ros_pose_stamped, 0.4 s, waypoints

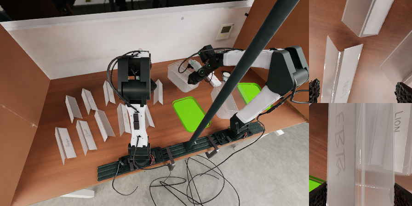R 356 -162 121, 43 19 -89, 41 -91 0, 61. L 343 151 96, -2 1 -100, 26 -96 -1, 76. Camera -168 234 667, 59 -16 -79, -26 -96 0
right_pose: {position: {x: 0.3558, y: -0.1618, z: 0.1214}, orientation: {x: -0.950, y: -0.202, z: -0.234, w: 0.048}}
right_gripper: {position: 0.0609}
left_pose: {position: {x: 0.3428, y: 0.1506, z: 0.0962}, orientation: {x: -0.991, y: -0.133, z: 0.008, w: 0.004}}
left_gripper: {position: 0.0758}

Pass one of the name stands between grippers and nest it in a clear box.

right_pose: {position: {x: 0.4158, y: -0.2000, z: 0.1267}, orientation: {x: -0.954, y: -0.161, z: -0.248, w: 0.043}}
right_gripper: {position: 0.0569}
left_pose: {position: {x: 0.3226, y: 0.1716, z: 0.0744}, orientation: {x: -0.999, y: -0.030, z: 0.010, w: 0.007}}
left_gripper: {position: 0.0765}
